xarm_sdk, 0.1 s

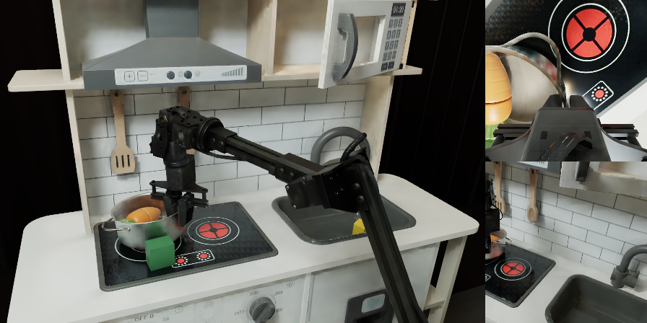R 360 174 58, -6 -2 -100, -73 -69 6, 7. Camera -196 334 391, 83 -40 -38, -42 -91 3
arm.set_servo_cartesian([360.0, 174.1, 58.1, 176.5, 1.5, -46.7])
arm.set_gripper_position(114)

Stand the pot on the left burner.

arm.set_servo_cartesian([357.6, 183.7, 73.4, 179.5, 0.6, -46.7])
arm.set_gripper_position(0)
